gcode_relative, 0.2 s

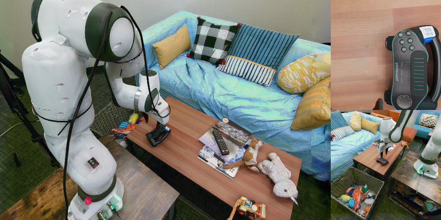R 376 82 128, -1 1 -100, -3 -100 -1, 76. Camera -45 -342 903, 53 42 -74, 62 -78 0

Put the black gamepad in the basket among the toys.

G91 G1 X0.5 Y-0.3 Z1.0 A0.0 B0.0 C0.0 S74.8
